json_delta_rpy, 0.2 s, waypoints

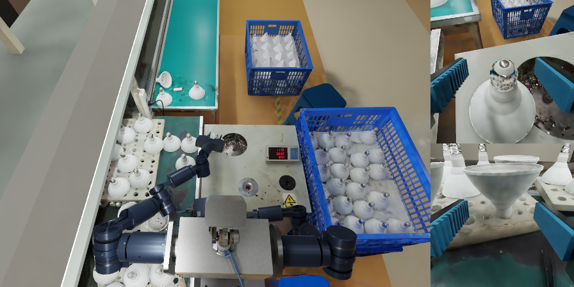R 185 214 169, -10 98 -19, 99 10 -1, 60. L 715 43 124, 82 -22 -52, -26 -97 0, 63. Camera -137 19 1407, 52 2 -85, 2 -100 0

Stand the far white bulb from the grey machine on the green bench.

{"right": {"position": {"x": 0.4, "y": 0.3, "z": -0.2}, "rotation": {"roll": 0.4, "pitch": -0.3, "yaw": -0.5}, "grip": 0.64}, "left": {"position": {"x": 1.6, "y": -1.3, "z": -12.1}, "rotation": {"roll": -0.2, "pitch": -0.1, "yaw": 0.0}, "grip": 0.68}}
